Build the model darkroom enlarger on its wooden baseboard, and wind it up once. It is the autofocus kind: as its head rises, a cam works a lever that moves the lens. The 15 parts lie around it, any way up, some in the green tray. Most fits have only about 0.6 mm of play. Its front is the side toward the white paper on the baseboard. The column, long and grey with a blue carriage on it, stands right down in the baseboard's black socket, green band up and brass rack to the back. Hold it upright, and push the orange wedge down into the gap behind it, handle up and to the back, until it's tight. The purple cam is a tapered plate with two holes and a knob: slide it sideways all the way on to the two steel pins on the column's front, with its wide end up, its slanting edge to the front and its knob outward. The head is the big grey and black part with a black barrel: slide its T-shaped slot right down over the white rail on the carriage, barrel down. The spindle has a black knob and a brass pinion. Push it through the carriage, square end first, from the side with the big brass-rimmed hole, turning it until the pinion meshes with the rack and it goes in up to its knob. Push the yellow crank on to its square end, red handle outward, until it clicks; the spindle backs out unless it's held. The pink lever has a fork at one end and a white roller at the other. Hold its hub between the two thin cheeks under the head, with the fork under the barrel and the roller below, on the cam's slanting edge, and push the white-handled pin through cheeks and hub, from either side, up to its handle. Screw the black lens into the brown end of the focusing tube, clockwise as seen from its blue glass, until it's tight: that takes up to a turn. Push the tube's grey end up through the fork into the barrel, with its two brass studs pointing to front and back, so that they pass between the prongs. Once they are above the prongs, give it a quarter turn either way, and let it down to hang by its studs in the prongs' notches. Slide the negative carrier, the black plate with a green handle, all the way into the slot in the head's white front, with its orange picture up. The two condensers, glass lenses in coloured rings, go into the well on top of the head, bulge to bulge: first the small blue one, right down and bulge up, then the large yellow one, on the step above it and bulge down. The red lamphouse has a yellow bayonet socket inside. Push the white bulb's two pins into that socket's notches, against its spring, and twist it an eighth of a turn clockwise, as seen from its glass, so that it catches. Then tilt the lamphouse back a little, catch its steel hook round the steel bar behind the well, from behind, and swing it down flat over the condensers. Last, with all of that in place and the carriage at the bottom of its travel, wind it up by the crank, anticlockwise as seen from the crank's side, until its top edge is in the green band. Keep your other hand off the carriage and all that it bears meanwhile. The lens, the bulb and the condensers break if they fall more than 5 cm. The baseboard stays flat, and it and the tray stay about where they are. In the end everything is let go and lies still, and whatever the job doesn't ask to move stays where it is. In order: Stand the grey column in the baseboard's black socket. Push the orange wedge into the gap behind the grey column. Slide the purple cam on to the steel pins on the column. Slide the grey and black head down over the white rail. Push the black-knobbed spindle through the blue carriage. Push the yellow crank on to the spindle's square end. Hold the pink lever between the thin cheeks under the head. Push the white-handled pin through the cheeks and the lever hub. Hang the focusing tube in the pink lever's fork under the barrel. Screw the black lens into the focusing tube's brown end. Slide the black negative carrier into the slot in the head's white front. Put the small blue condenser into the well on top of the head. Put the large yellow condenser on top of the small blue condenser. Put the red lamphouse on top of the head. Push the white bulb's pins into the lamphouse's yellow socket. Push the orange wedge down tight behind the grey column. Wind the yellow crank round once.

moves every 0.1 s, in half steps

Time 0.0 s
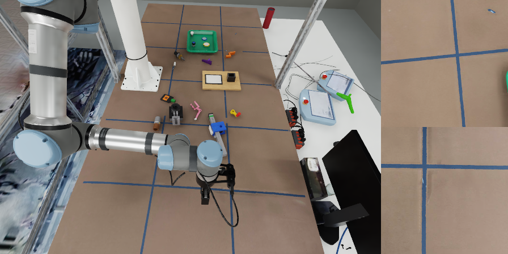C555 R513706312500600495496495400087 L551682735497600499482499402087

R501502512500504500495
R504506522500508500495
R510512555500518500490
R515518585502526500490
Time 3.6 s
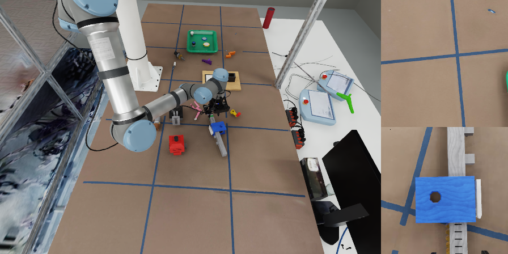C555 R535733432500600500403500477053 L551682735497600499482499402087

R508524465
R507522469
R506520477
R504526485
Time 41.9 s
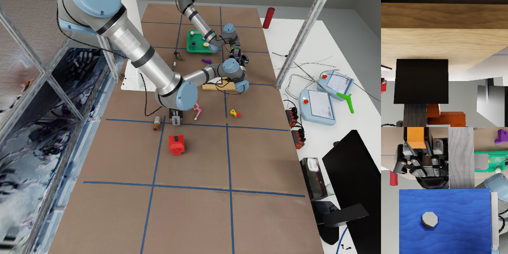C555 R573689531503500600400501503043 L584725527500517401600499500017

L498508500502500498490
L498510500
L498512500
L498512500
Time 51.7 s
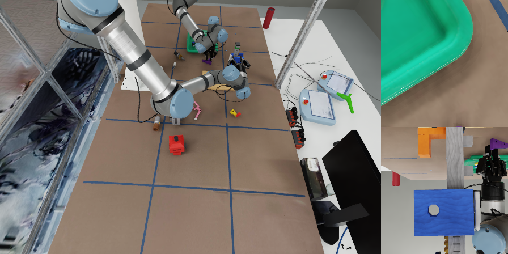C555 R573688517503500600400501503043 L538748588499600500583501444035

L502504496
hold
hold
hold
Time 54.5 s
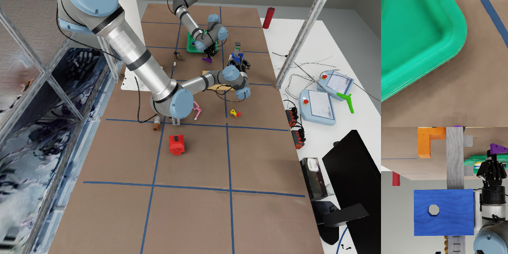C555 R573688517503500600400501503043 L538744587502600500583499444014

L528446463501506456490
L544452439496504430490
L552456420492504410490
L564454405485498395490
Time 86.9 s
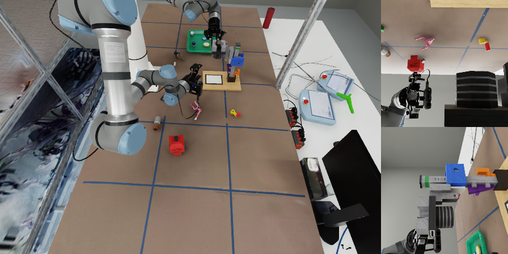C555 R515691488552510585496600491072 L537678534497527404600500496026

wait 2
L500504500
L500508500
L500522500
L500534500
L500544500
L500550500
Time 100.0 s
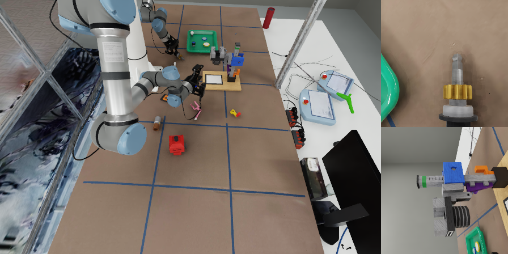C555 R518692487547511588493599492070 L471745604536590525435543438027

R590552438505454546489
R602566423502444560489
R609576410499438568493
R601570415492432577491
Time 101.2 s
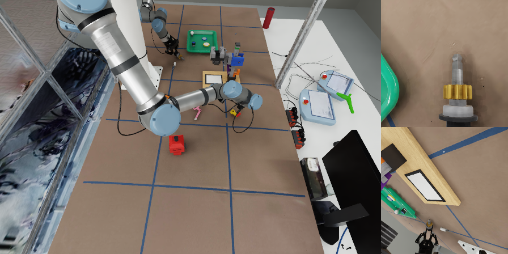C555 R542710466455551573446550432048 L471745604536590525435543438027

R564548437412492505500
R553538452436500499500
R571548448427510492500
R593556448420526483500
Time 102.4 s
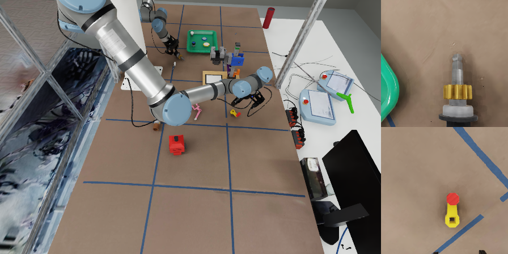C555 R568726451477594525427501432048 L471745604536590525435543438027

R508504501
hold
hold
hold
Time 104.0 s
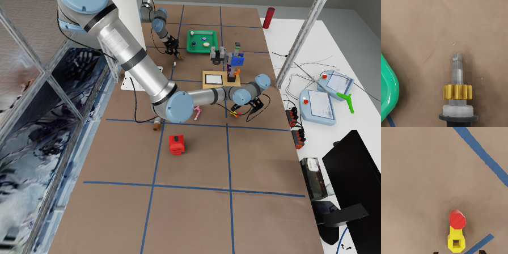C555 R570738450479595524426500432048 L471745604536590525435543438027

R493562509
R489556511
R491546511
R493536509
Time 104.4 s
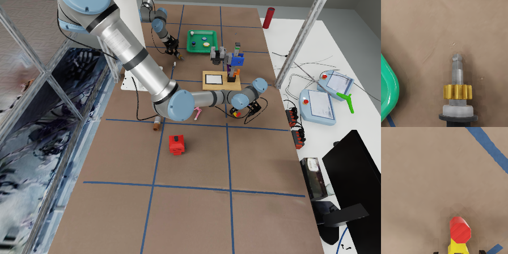C555 R569745452479595524426500432048 L471745604536590525435543438027

R494524505
R496514502
R498508502
R500504500
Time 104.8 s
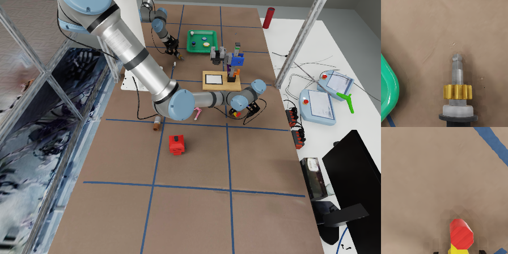C555 R569747452479595524426500432048 L471745604536590525435543438027

hold
hold
hold
R500500500500500500460
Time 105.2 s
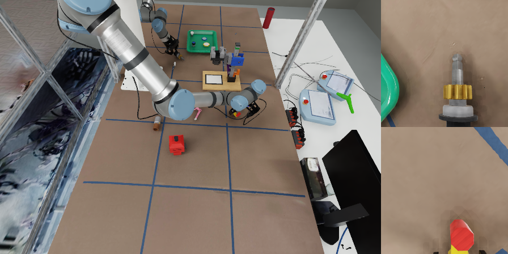C555 R569747452479595524426500432048 L471745604536590525435543438027

R500500500500500500460
R500500500500500500460
hold
R500500500500500500461
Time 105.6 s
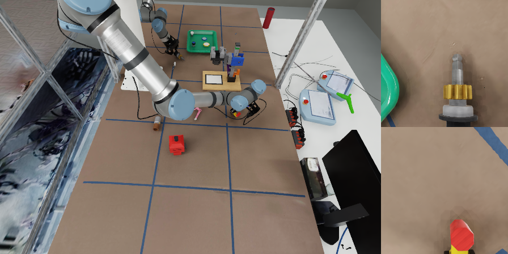C555 R569747452479595524426500432024 L471745604536590525435543438027

R500500500500500500476
R500500500500500500476
R500500500500500500476
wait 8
R500484500 L500486500
R500470500 L500470500
R500450504498496502490 L510448497500502500490
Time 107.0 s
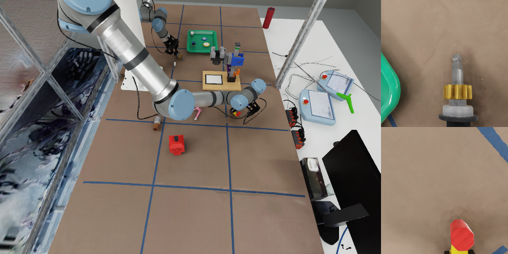C555 R569746453478595524426500432024 L471744604536590525435543438027

R502434504499494506490 L517432494500504500490
R502436514498488514490 L549434485498512498490
R499442526496482523490 L576440476498518498490
R484438540506478540490 L620442459496528496490
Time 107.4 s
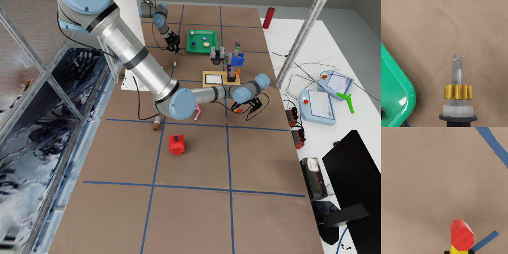C555 R568739454472594522430496429024 L476736602538590523432543440027

R465432546516476553490 L655444445493534495490
R450428558542480556490 L686440432493540495490
R443420569568488555490 L705438428493544495490
R464420598594498536490 L719436422493548495490
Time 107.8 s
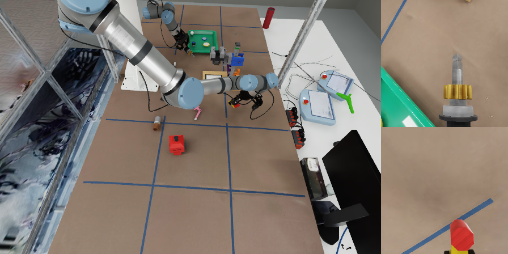C555 R562731461449581530439491421024 L497729595542590514425543450027

R491422624612512516490 L725434419491550495490
R525428642609530502490 L729432419491552493490
R544444628588538493490 L674446439493540495490
R570446641580556491490 L674446439493540495490
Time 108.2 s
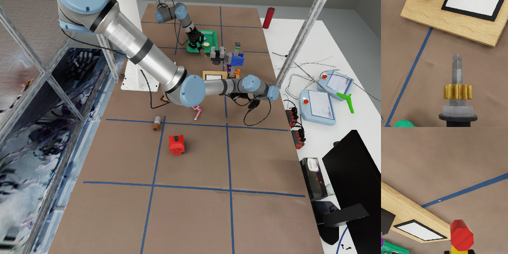C555 R562723476450557565432520430024 L522722585546589502417543465027

R587446654565576505490 L678446436493540495490
R602442666559592522490 L693440429493544495490
R596438665554596549490 L711436421491548493490
R583436658550594571490 L720432418491550493490
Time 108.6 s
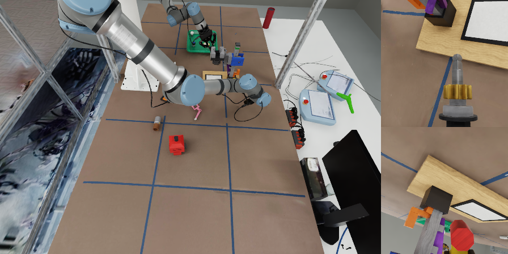C555 R573716497474534590411529463024 L544716577547588492413544478027

R561442636546582590490 L718430418491550493490
R543448616545570602490 L717430420491550493490
R526460588538554594490 L689438427493544495490
R515472565533540585490 L666446434493538495490
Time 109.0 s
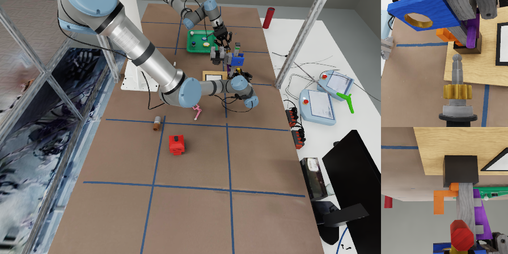C555 R579709512495510599400495496024 L569708568546586479411546494027

R508482541525526564490 L622458437496528496490
R505490526517518544490 L586470438498520496490
R503496514511510527490 L551480436498512498490
R501498506506506515490 L529488433498506498490
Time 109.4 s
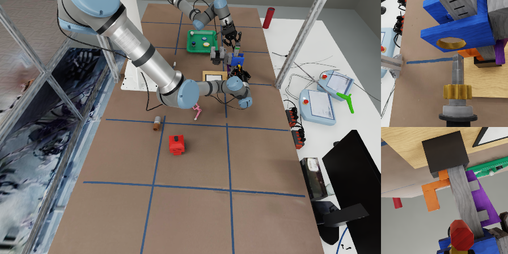C555 R580707516503501600403474503024 L581704560545585474412547502027

R500500502503502508490 L515492432
L507496431
L500500442
L499502452
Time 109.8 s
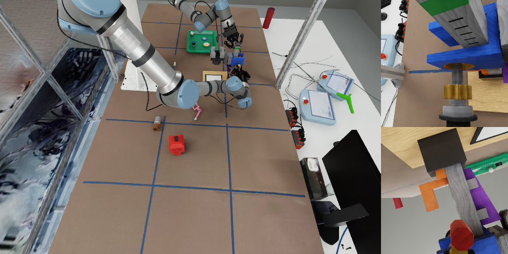C555 R580707516503500600404472503024 L583703553545585473412548503027

R500502496 L499502468
R500502496 L498502480
R500502498 L499502488
L499502492
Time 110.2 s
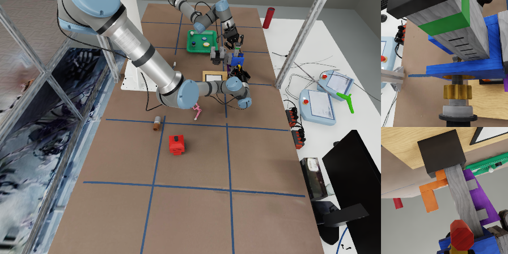C555 R580707516503500600404471503024 L583703550545585473412548503027

L497502494
L498502496
hold
hold
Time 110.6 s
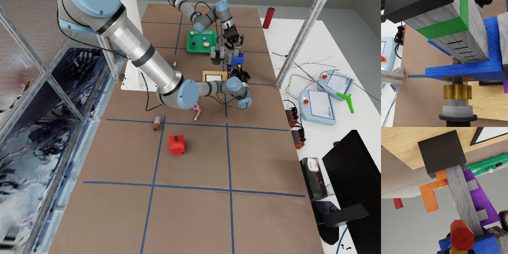C555 R580707516503500600404472503024 L582704549545585473412547503027

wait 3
R502498502 L502498498
R502500504 L502498496500502502490
R503500510 L501498494
R503498514500502502490 L501500492
R502498516 L501498494
R502500514 L503498494
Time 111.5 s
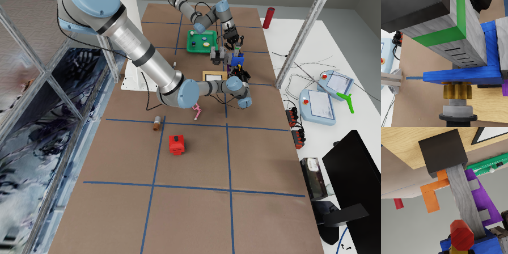C555 R580708517504501600404471504024 L582704548544585473412547503027

R499500512 L503498492
R499498510 L501498490
R499498506 L501498490
R500500504 L501498490
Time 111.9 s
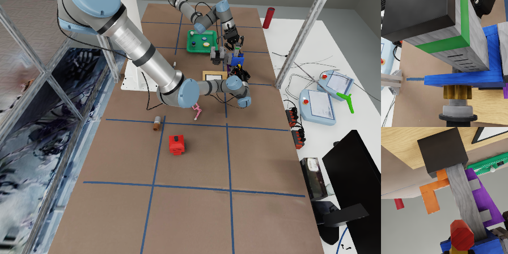C555 R580708518504501600404471504024 L582704547544585472412547503027

L499500492
L499500494
hold
hold
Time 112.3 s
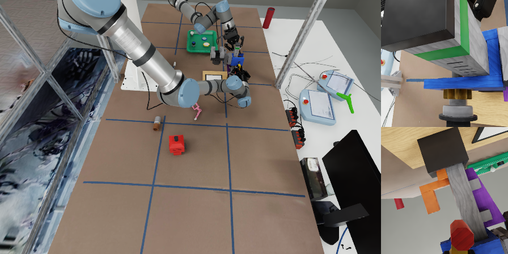C555 R580708518504500600404471504024 L582704546544585472412547503027

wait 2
L501500494
L501500488
L500500478
L499500470
L499500470
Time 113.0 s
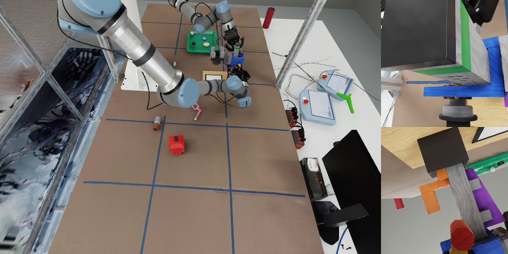C555 R580708518504500600404471504024 L582704544544585472412547503027

L499500472
L500500478
L500500484
L499500490
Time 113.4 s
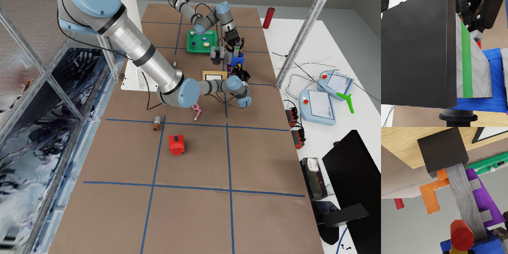C555 R580708518504501600404471504024 L582704541544586473412547503027

L499498490
L497498492
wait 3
L500500498
L500500496
L499500494
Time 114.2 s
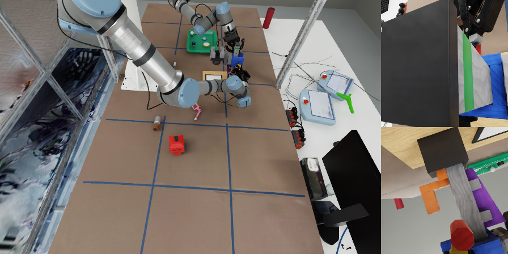C555 R580708518504501600404471504024 L582704540544585473412547503027

L499500490
L499500490
L499500492
L499500494
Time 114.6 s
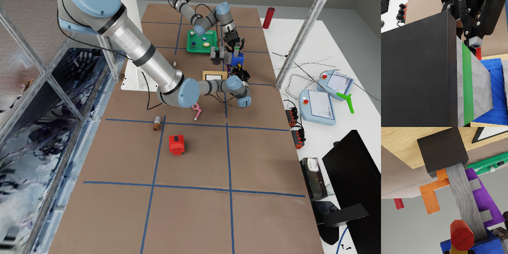C555 R580708518504500600404471504024 L582704539544585473412547503027

L500500496
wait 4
R500498496
R499498490
R498498478
R498500466
R501498458
R503496451
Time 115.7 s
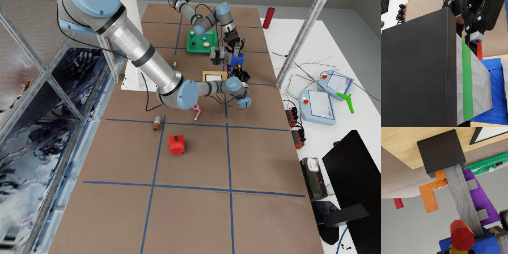C555 R580707516504500600404471504024 L582703539544585473412547503027

R502488462
R503480472
R502474482
R503470490
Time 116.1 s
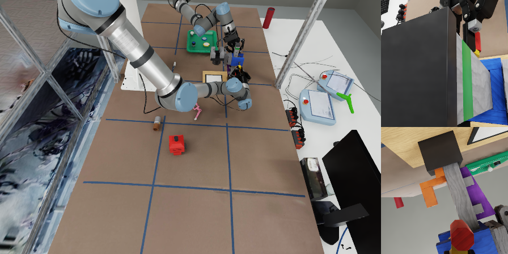C555 R580705512504500600404471504024 L582703539544585473412547503027

R503474494500502500490
R501478494
R501486494
R503492494
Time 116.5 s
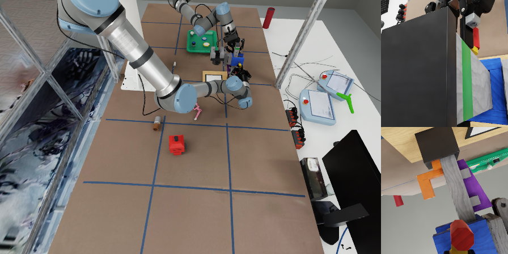C555 R579702512504500600404471504024 L582703539544585472412547503027

R503496494
R503498494
R503500494
R505500493
R504502496
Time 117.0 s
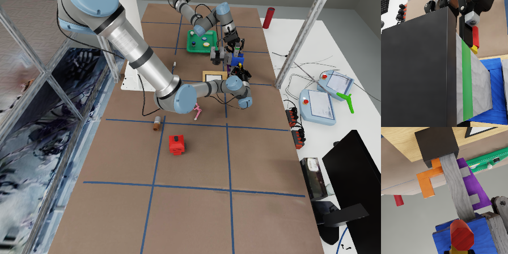C555 R579702512504500600404471504024 L582703539544585472412547503027

R504502496
R502502498
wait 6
R496498502500500498490
R496498504
R496498504
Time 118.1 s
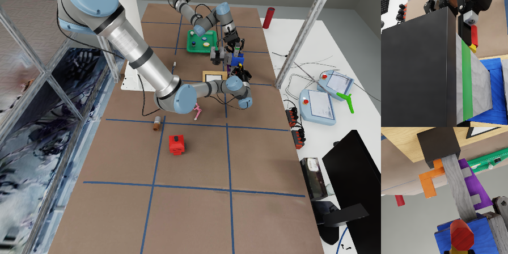C555 R580702512505500600404471505024 L582703539544585472412547503027

R497498510
R497500512
R498500516
R498500520
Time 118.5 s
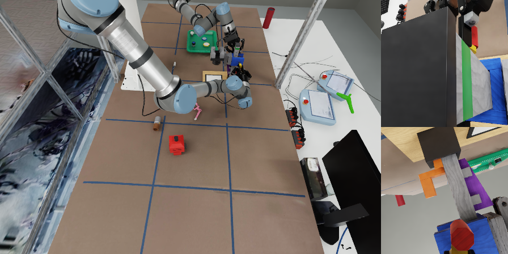C555 R580702512505500600404472505024 L582703539544585472412547503027

R498498520
R498498518
R498498514
R497498510
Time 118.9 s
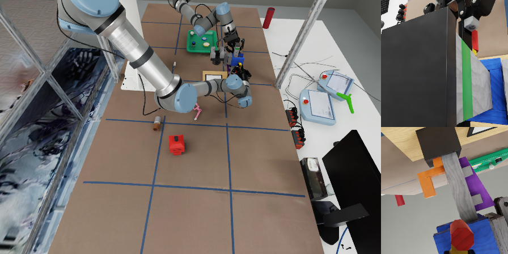C555 R580702514505500600404472505024 L582703539544585472412547503027

R497500508
R499500506
R499498506
R498500504
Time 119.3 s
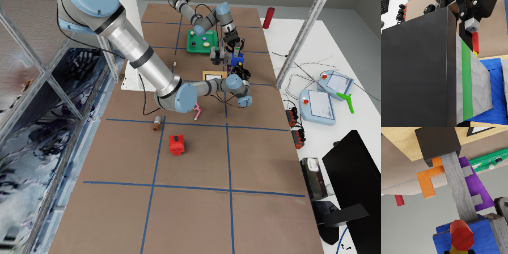C555 R580702514505500600404472505024 L582703539544585472412547503027

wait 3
R498500502
R500500502
R501500506
R501500510
R500498514
R500498516
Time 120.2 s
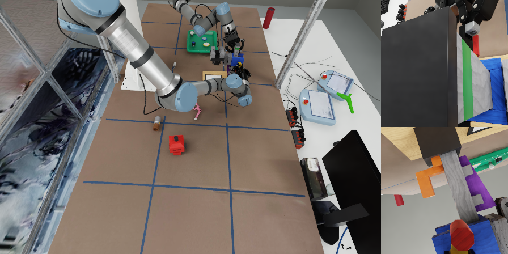C555 R580702515505500600404472505024 L582703539544585472412547503027

R500500518
R500500518
R502500516
R501500512
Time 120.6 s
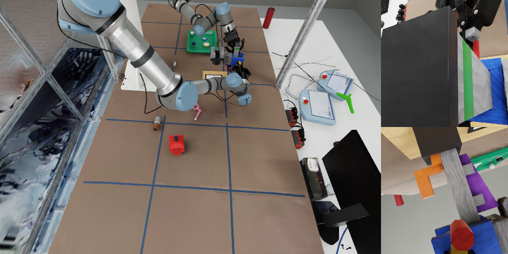C555 R580702518505500600404472505024 L582703539544585473412547503027

R501500508
R501498506
R498498504
R498498504
R498498504
R498498504
R498498504
R498498504
R498498504
R498498504
R498498504
R498498504
R498498504
R498498502 L500500498
R498498500 L500500500
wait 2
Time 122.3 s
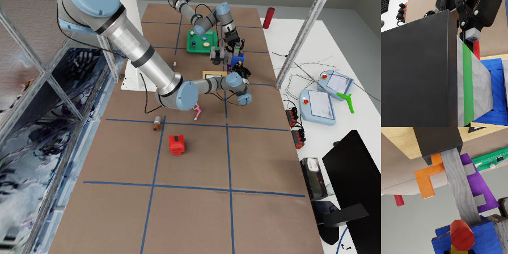C555 R580702518505500600404472505024 L582704539544585473412547503027

R498498500500500500518 L500500500500500500517
R498498500500500500518 L500500500500500500517
R498498498500500500518 L500500500500500500517
R498498498502500500518 L500500500500500500517
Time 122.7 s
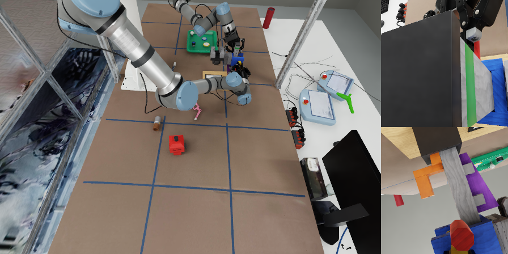C555 R580702518505500600404472505032 L582704539544586473412547503038

R500500498500500500517 L500500500500500500511
R502500496
R502502496
R502502496
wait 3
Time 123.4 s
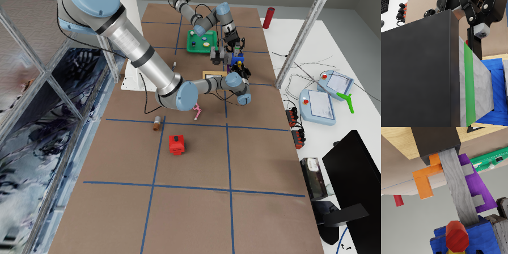C555 R579702518505500600404472505042 L582704539544586473412547503044

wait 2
R501498492 L496494502
R500498486 L494486503
R498498466 L485470510
R497498450 L477454515
R495500434 L470442519
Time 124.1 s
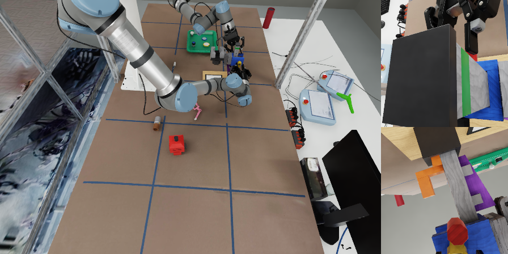C555 R580702515505501600404472505042 L581701540544585473412547503044

R494500426 L466436522
R495500434 L470442519
R496500444 L474452517
R496500462 L483466514
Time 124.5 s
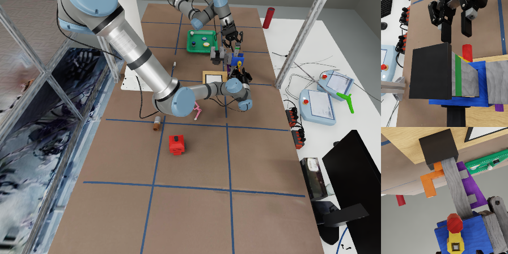C555 R579702507505501600404472505042 L577694542544585473412547503044

R498500478 L489480509
R499500488 L495488507
R499500494 L496494504
L498496502
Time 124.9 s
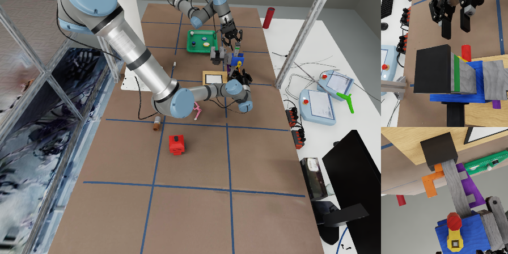C555 R579702504505501600404472505042 L576692543544585473412547503044

hold
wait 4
R490502499496496496500
R481506496491494495500
R454512487479484488500
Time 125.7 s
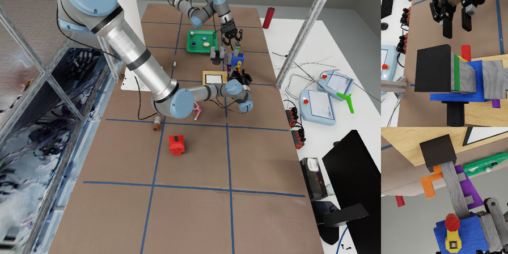C555 R578702504504502600404473504042 L576692543544586473412547503044

R433520477468474481500
R395530461449460471500
R365540446434446463500
R356542437427442460494
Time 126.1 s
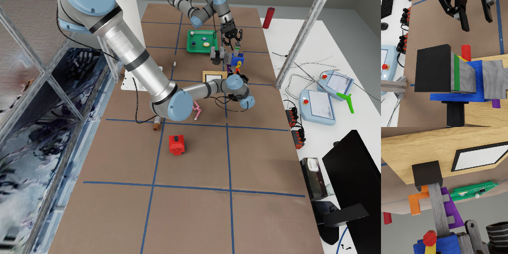C555 R567706501491521597402483494042 L576692543544586473412547503044

R354542429427440460494
R368536432434446465493
R383526438442450468490
R398518447451456473495
